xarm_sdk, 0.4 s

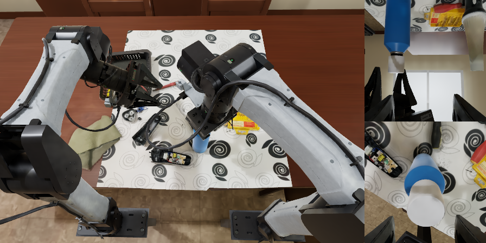R 231 -45 210, 8 6 -100, 62 -78 0, 56. L 307 90 240, -5 -84 -54, 100 -4 -2, 53. Camera 6 5 703, 43 3 -90, 2 -100 -2
right.set_servo_cartesian([231.4, -45.0, 210.4, 179.8, -5.6, 38.4])
right.set_gripper_position(484)
left.set_servo_cartesian([306.6, 90.5, 240.0, -178.1, 57.0, 89.2])
left.set_gripper_position(463)

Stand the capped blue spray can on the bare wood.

right.set_servo_cartesian([244.6, -34.6, 200.0, 179.8, -9.6, 38.5])
right.set_gripper_position(482)
left.set_servo_cartesian([306.5, 90.4, 240.0, -178.1, 57.0, 89.2])
